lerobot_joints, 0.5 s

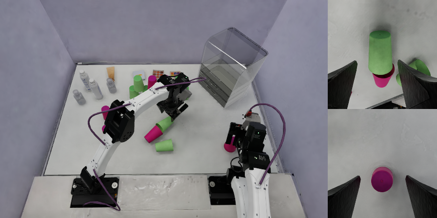R joints -11 25 23 -37 -1 0, 193 -341 123, 78 -15 -61, -19 -98 0, 74. L joints -47 135 125 -69 -1 1, 329 -27 85, 13 -12 -98, -73 -69 -2, 69. Camera -168 1 946, 53 -1 -85, -1 -100 0
{"right_j1.pos": -11.0, "right_j2.pos": 24.9, "right_j3.pos": 23.4, "right_j4.pos": -36.6, "right_j5.pos": -0.9, "right_j6.pos": 0.0, "right_grip.pos": 86, "left_j1.pos": -46.5, "left_j2.pos": 134.6, "left_j3.pos": 124.6, "left_j4.pos": -69.4, "left_j5.pos": -0.9, "left_j6.pos": 1.1, "left_grip.pos": 80}

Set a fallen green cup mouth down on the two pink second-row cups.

{"right_j1.pos": -11.7, "right_j2.pos": 24.7, "right_j3.pos": 23.1, "right_j4.pos": -38.5, "right_j5.pos": -2.0, "right_j6.pos": -0.7, "right_grip.pos": 86, "left_j1.pos": -46.7, "left_j2.pos": 134.9, "left_j3.pos": 125.7, "left_j4.pos": -71.7, "left_j5.pos": 0.0, "left_j6.pos": 2.1, "left_grip.pos": 80}
